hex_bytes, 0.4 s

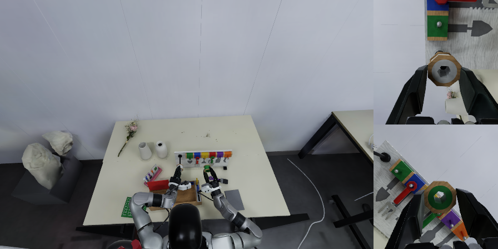R 87 850 398, -33 -29 90, 70 -71 3, 37. L -69 896 429, 24 2 97, 0 100 -2, 37. Camera 1076, -2 76 65, 100 3 0

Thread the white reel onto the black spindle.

800800800800800800FFF7BB8078F0800800800FFF
